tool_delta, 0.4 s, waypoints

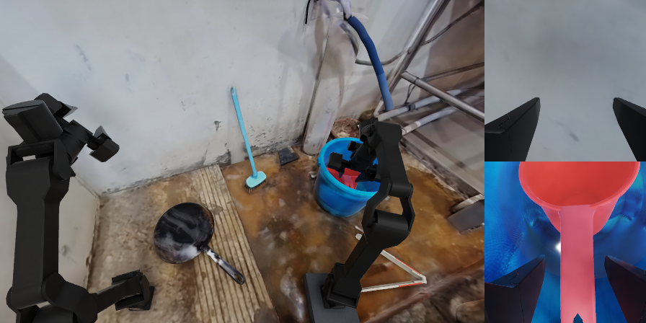R 399 609 446, 4 100 9, 93 0 -38, 51. L -417 341 442, -26 23 94, -52 -85 6, 63. Camera 796, 0 76 65, 100 0 0

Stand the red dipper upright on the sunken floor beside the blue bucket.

R499500516499493500458 L500500500500500500501
